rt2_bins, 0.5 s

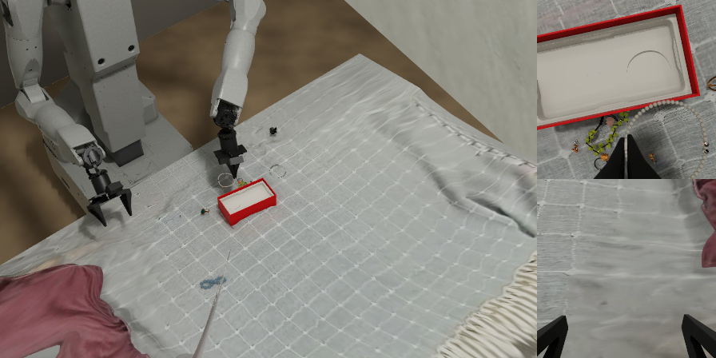R 596 -301 121, 77 -9 -63, 2 -99 17, 89. L 672 108 110, 41 -15 -90, -34 -94 0, 2. Base. Camera 1935 -731 1817, -52 41 -75, 62 79 0

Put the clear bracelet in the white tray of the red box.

0 128 128 128 128 128 128 3 175 126 134 125 123 135 255 128 128 128
